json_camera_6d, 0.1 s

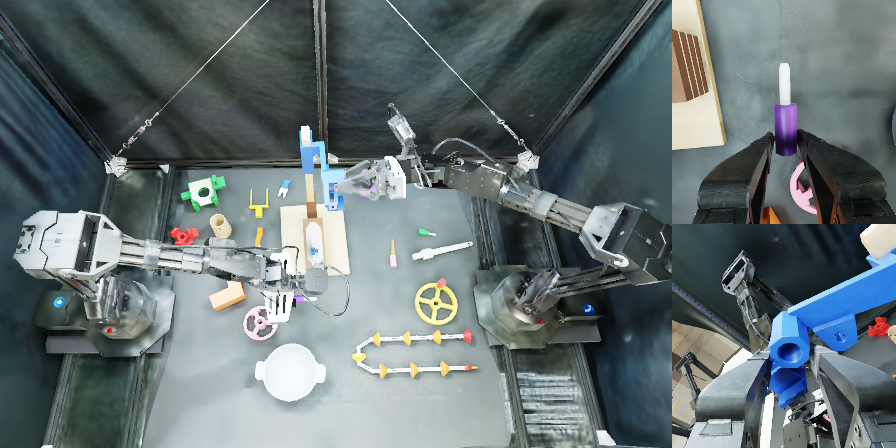R 6 -76 784, -99 8 -7, -10 -34 93, 26. L -106 175 996, 23 41 89, 2 91 -42, 16. Camera 1043, 2 -43 -90
{"right": {"position": [0.006, -0.076, 0.784], "rotation": [-0.053, -0.935, -0.351, -0.098, -0.345, 0.934], "gripper": 0.026}, "left": {"position": [-0.106, 0.175, 0.996], "rotation": [0.974, -0.115, -0.197, 0.022, 0.906, -0.422], "gripper": 0.016}}

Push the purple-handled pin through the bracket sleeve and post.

{"right": {"position": [0.006, -0.079, 0.793], "rotation": [-0.056, -0.940, -0.337, -0.075, -0.333, 0.940], "gripper": 0.023}, "left": {"position": [-0.102, 0.174, 0.992], "rotation": [0.969, -0.122, -0.213, 0.021, 0.907, -0.421], "gripper": 0.002}}
